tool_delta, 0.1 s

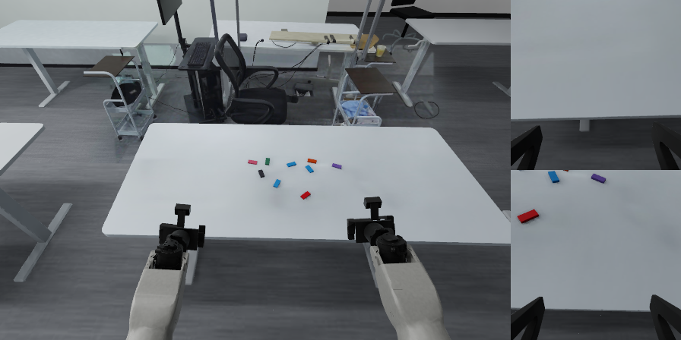R 361 719 446, 10 60 79, 99 -14 -2, 89. L -226 743 431, -7 63 77, 99 12 -2, 89. Base. Camera 887, 0 73 68, 100 0 0

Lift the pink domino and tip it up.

R500500500 L500500500500500500499 B510502500
